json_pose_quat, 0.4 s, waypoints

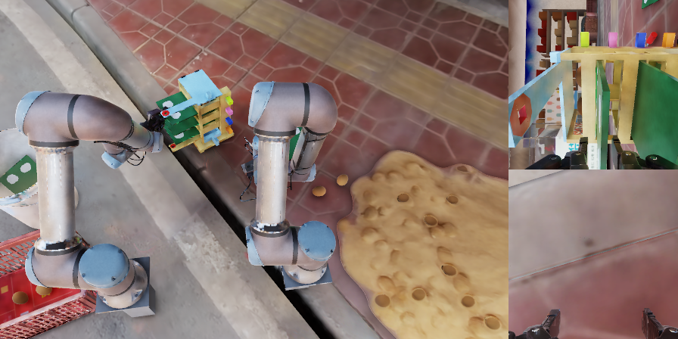R 424 -241 183, 4 -11 -99, 97 23 1, 86. L 693 150 363, 72 -69 1, 1 -1 -100, 28. Camera -335 -2 1546, 51 -13 -85, -14 -99 6
{"right": {"position": [0.424, -0.241, 0.183], "rotation": [0.049, 0.621, 0.782, -0.032], "gripper": 0.086}, "left": {"position": [0.693, 0.150, 0.363], "rotation": [0.279, -0.277, 0.646, -0.655], "gripper": 0.028}}

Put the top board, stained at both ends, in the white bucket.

{"right": {"position": [0.424, -0.242, 0.183]}, "left": {"position": [0.693, 0.150, 0.361], "rotation": [0.278, -0.278, 0.648, -0.652], "gripper": 0.000}}
